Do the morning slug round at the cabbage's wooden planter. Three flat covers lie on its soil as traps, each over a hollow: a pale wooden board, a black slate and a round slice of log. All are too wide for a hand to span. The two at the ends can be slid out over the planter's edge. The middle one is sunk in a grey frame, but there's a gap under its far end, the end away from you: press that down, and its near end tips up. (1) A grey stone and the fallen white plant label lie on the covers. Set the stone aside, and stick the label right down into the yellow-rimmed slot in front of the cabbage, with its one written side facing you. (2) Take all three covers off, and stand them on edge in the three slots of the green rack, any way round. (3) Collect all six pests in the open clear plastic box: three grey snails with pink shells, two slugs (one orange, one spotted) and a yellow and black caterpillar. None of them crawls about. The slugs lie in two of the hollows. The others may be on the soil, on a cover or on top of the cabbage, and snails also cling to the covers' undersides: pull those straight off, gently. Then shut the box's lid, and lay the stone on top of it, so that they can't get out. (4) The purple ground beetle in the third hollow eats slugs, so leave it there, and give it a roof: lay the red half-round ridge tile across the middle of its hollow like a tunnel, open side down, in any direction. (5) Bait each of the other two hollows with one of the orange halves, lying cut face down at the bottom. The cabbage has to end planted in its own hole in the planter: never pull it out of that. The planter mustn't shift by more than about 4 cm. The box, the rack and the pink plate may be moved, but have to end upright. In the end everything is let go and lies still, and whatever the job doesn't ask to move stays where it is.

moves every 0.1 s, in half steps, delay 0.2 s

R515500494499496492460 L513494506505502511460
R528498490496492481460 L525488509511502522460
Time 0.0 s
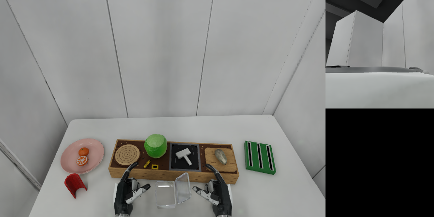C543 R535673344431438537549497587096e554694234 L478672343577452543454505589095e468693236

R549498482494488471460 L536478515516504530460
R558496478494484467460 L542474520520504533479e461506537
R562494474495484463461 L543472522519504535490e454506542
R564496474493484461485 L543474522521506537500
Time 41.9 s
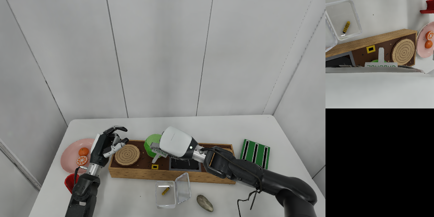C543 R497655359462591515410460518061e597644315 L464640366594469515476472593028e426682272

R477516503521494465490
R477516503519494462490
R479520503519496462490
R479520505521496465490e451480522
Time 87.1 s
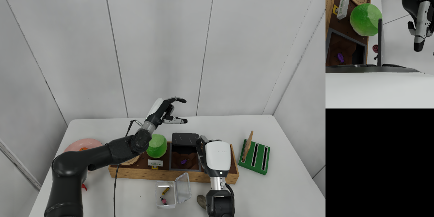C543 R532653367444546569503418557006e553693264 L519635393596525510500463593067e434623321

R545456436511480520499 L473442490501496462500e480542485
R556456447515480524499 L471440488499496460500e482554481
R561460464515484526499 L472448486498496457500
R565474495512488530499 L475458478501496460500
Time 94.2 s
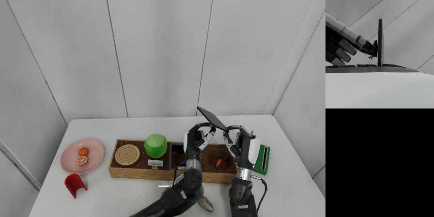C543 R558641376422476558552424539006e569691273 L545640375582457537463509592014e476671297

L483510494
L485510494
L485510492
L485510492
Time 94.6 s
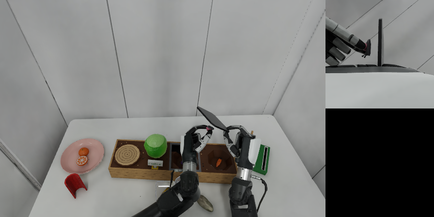C543 R558641376422476558552424539006e569691273 L542642374582458538462509592014e473673296

L489506494
L494502497
hold
hold
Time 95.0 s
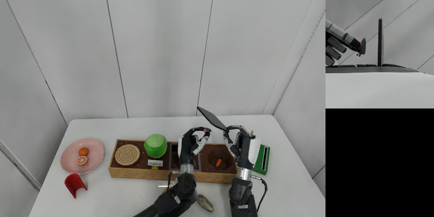C543 R558641376422476558552424539006e569691273 L540643374582458538462509592014e471674295

hold
R506482501499502490499 L495504493505506507500
R512462502499504480499 L488512486510510515500
R520436499502506468499 L478522485513512526500
R523420495505506462499 L472528484514512532500
R527416496505506460499 L468530484513514536500
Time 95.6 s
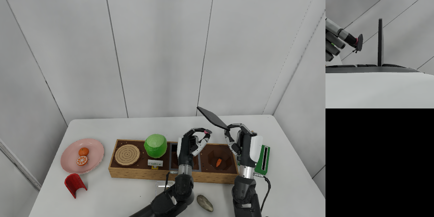C543 R560639376421484559546421541006e573690275 L540644371586461532467502594014e467675295

R527416496506506458499 L466528483515514536500
R527416498504506458499 L466526483515514536500
R527414496504506458499 L468524484515514536500
R527416496506506458499 L468524482517514535500
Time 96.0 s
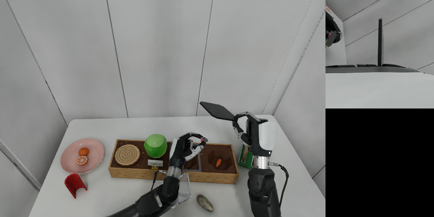C543 R564626377421506562524411540006e586684281 L536649367596479519478488597014e453674297

R527416496506508458499 L466524481517514535500
R529432498504508458499e560442532 L465528479515516536500
R529442496504506458499e557442524 L465530479515516536500
R533462496505506460499 L461530476517514535500
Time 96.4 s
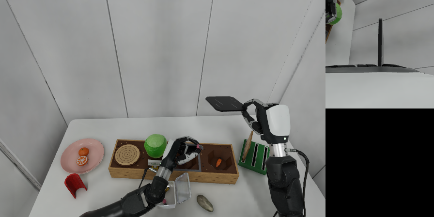C543 R569613377428527564500408539006e601674287 L532654362600499507493475596014e440669299

R536478499503508460499 L459532474517514535500
R540498501501508460499 L459536472515514536500
R540510503500508458499 L459536472515514536500
R540516501500508458499 L459534472515514534500
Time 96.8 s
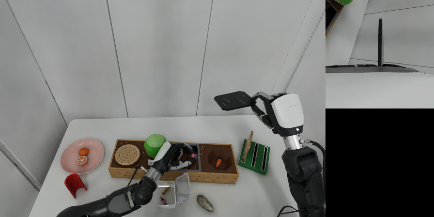C543 R574608376441544567476410538006e611664289 L526660356598522497510465593014e428663300

R540516501499506460499 L459534472515514534500
R538516501499506460499 L459534472515514534500e450444509
R542518502499508460499e557440465 L461532473515516536500e456442510
R538522501501508460499e558436461 L463528475517516537500
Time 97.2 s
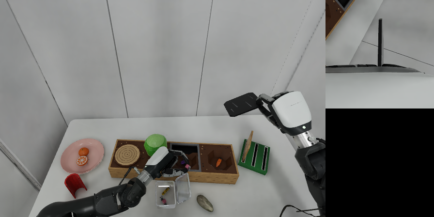C543 R581610376458558569454420539006e621656285 L520668349589544491529460587014e418656300

R540528501500508458499 L465524477517514535500
R538544501497508459499 L466522479516514532500
R534556501497506459499 L471524478514516534500
R528568500499506464499e529464464 L474518482514514532500
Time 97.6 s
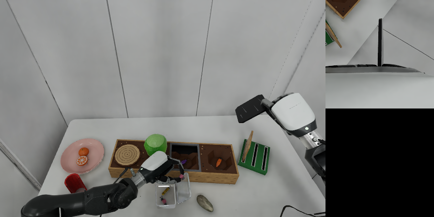C543 R588615376479567572435436541006e631646279 L514674343575564487547460578014e412647302

R524576499499506466499e527466465 L478514487514514530500
R518562498498504473499 L485506492511510522500
R514562498497504475499 L485508492511510522500
R518566500500504472499 L484512488513512524500
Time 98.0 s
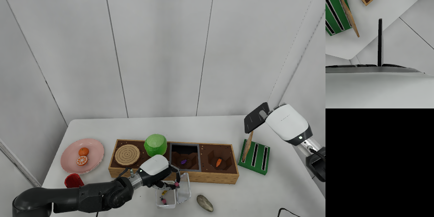C543 R593627377499570572423454544006e635641273 L510679339559579486563465570014e409640304

R516556500499504478499e508488487 L486510488511510522500
R518562500497504477499e508488489 L485508490511510522500
R520568501498506469499 L486510488511510524500
R516558500499504476499 L487510490509510521500
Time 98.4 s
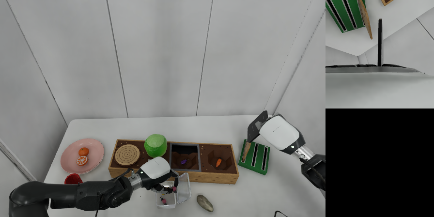C543 R596639377513569571417468546006e636641270 L508681336546588488572471563014e409634305

R514560500499504476499 L489518490509510519500
R518568500500504472499 L487530490511510520500e504502503
R512562500499504478499 L489530490508508517500e502512498
R510560499498504484499 L497530492501504508500
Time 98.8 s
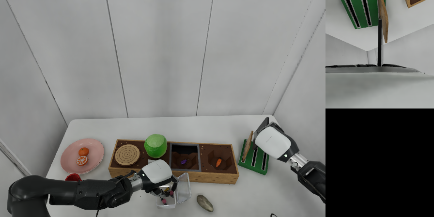C543 R600650377529564571414485549006e636641269 L505685334532594492580478555013e409631307

R508556499500504486499 L501532496
R508552501500502488499 L502530498
R506544501499502492499 L502526498
R506530501501502494499 L504518499e500532488
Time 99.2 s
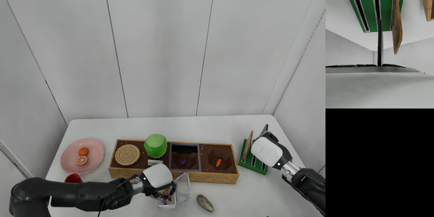C543 R602662376539560569414497551006e635644268 L504690333526596493583482553013e410633307

R502522500 L502510498e496530485
R500520502 L503506496
R498518502 L501506496
R498518500
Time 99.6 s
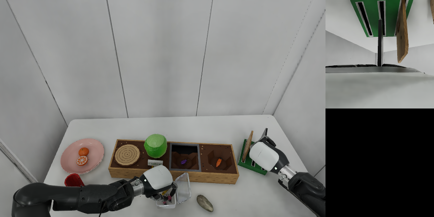C543 R603668376542559569414501552006e634647268 L504693333526596494583481553013e410637305

R500516500 Le497516490
R500516502 Le496520487
R500516502
R500510500 L500504498
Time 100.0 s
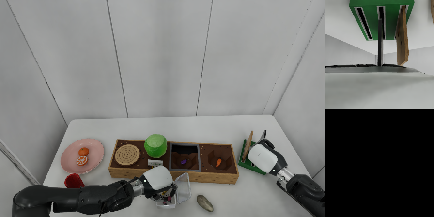C543 R603671376542559569414501552006e633649268 L504693333526596494583481552013e409639304

hold
Le499510494
R498496502 Le499510494
hold
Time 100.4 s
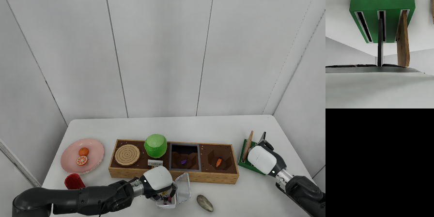C543 R603673376542559569415501552006e633650267 L504693333526596493583482553013e409640303

L500504498
hold
hold
hold
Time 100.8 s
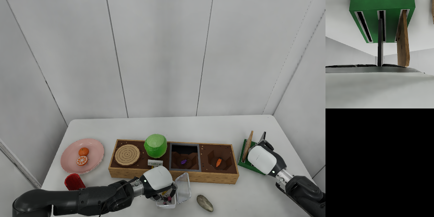C543 R603673376542559569415501552006e633650267 L504693333526596493583482553013e409641303

hold
R498506502500498498499 L500500500500500500518
R495514503 L500500500500500500518
R496524501 L500500500500500500510
R498530500 L500500500500500500505e497518490
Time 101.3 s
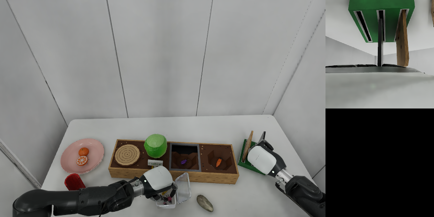C543 R603673377542558569414501551006e632650268 L504693333526596493583482553017e409642302

R500536498 Le498522486
R500540498
R498530498 L499486496
R498516498 L501468496
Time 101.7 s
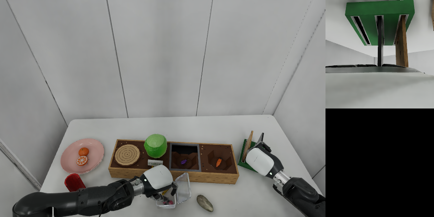C543 R603677377542557570414501551006e631653268 L504693333526596494583481553020e409643301

R500506498 L500458498
R502506498 L499468506e495504493
R500506498 L495476505e493512489
R500506498 L498482500
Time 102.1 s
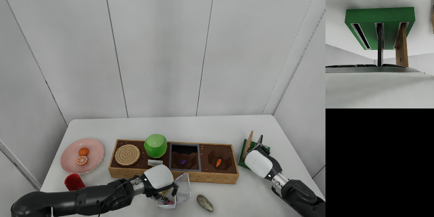C543 R603680377542558570414500551006e630654268 L504689332526596492583482552020e408643301

R500506498 L497486494
R502506498 L496484497
R500506498 L496482501e495506493
R500506498 L498482502e497510492
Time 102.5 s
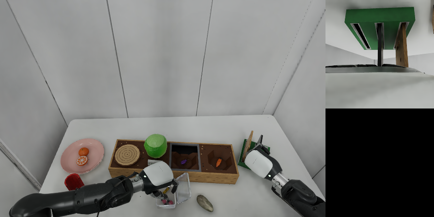C543 R602680377542558570414500551006e630654268 L504685332526596493583482552021e408644300

R500506498 L500482500
R500506498 L499494496
R500504498 L499498496
R500504500
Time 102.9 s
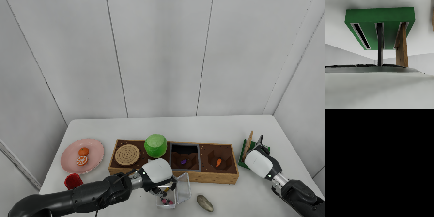C543 R602680377542558570414500551006e630654268 L504682333526596493583481553021e407644300

Re496508497
R502502500500498500515
R500502498500498500515
R500500498500500500511
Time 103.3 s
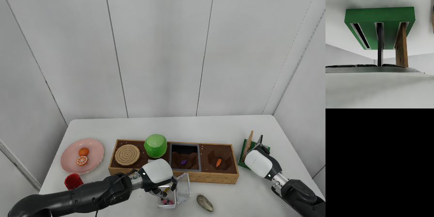C543 R602680377542558570414501551006e630655268 L504682333526596493583481553021e407644300

hold
hold
hold
hold
